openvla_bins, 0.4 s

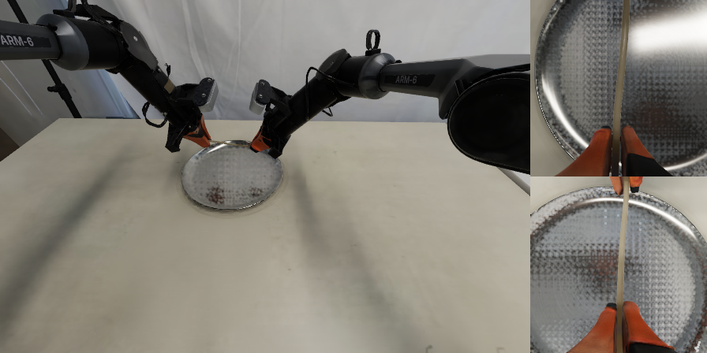R -22 -73 491, -67 45 59, 8 -75 66, 3. L -143 -86 500, 36 52 78, -10 85 -52, 3. Camera 392, 1 -71 -71

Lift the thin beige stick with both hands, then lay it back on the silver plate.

127 146 147 127 128 128 0 127 146 147 128 128 128 0
